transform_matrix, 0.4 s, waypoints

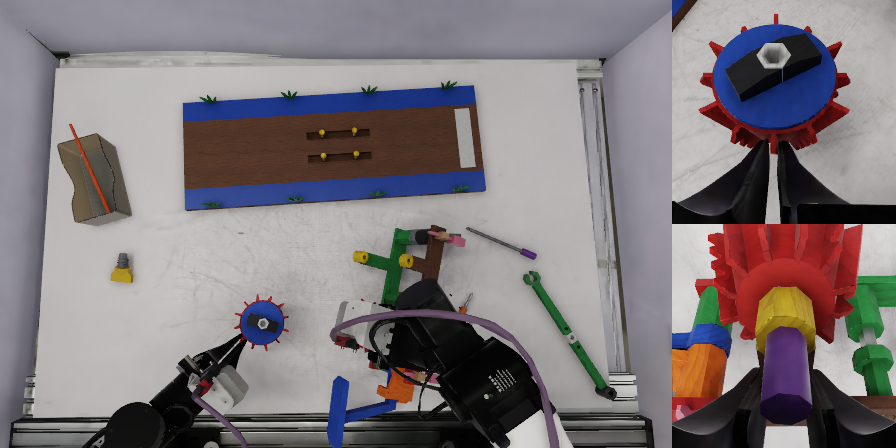R 225 -115 165, 4 38 -92, 98 -21 -4, 22. L 215 138 166, 63 -65 -43, -75 -64 -15, 3. Camera 310 -6 841, 13 -1 -99, 0 -100 1
right matrix: 0.215 0.976 0.042 0.225 0.898 -0.214 0.384 -0.115 0.384 -0.045 -0.922 0.165; gripper: 0.022
left matrix: 0.180 -0.754 0.631 0.215 -0.417 -0.640 -0.646 0.138 0.891 -0.147 -0.429 0.166; gripper: 0.003

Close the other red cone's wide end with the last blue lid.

right matrix: 0.032 0.999 0.015 0.204 0.999 -0.033 0.033 -0.095 0.034 0.014 -0.999 0.151; gripper: 0.000
left matrix: 0.179 -0.754 0.631 0.215 -0.417 -0.640 -0.646 0.138 0.891 -0.147 -0.429 0.166; gripper: 0.000
